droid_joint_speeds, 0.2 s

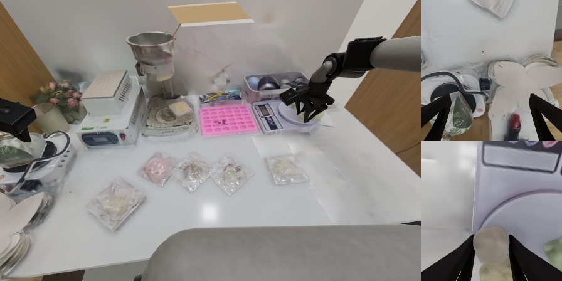R joints -81 51 -79 -81 4 7 -72, 531 -268 56, 0 0 -100, 98 22 0, 36. L joints -98 112 -84 -112 4 -10 -87, 269 436 184, -1 0 -100, -100 3 1, 88. Torso joints 440. Base. Camera 67 59 427, 69 -1 -72, -2 -100 0

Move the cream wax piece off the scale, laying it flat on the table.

[0.00, 0.00, 0.00, 0.00, 0.00, 0.00, 0.00, 0.67, 0.00, 0.00, 0.00, 0.00, 0.00, 0.00, 0.00, 0.01, 0.000, 0.000, 0.000, 0.00]
